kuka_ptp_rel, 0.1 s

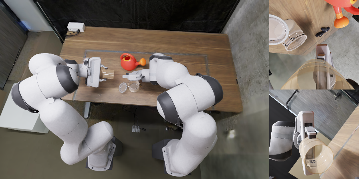R joints 46 19 -23 -135 112 102 -53, 437 113 201, 3 99 -14, 59 -13 -80, 78. L joints 37 22 -12 -130 -60 90 57, 446 253 192, 0 -99 -17, 77 -11 63, 62. Camera -35 25 1100, 38 2 -92, 6 -100 0

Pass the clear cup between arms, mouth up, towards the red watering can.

R: PTP_REL {A1 -0.19, A2 0.69, A3 0.48, A4 0.57, A5 0.54, A6 -0.99, A7 -0.47}
L: PTP_REL {A1 0.12, A2 0.32, A3 -0.17, A4 -0.13, A5 -0.41, A6 -0.66, A7 0.31}
L: GRIP(59.8)
